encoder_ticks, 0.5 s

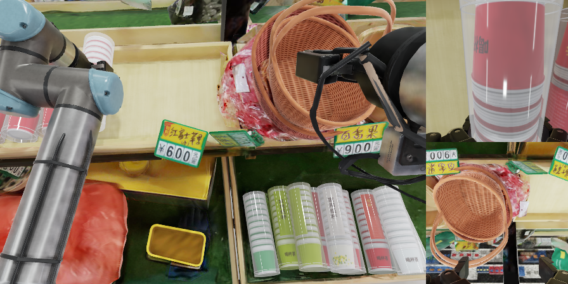R joints 92 -110 63 -101 -92 1, 395 -165 807, 85 0 -53, 0 100 0, 88. L joints 79 -76 61 -103 -88 -10, 706 315 507, 47 -5 -88, 1 100 -5, 78. Camera 94 21 1046, 59 -3 -81, -6 -100 0
3099,797,2763,902,1000,2063,88,2947,1181,2741,881,1051,1929,78

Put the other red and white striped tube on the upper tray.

3099,797,2763,902,1000,2063,88,2952,1190,2737,878,1067,1938,38
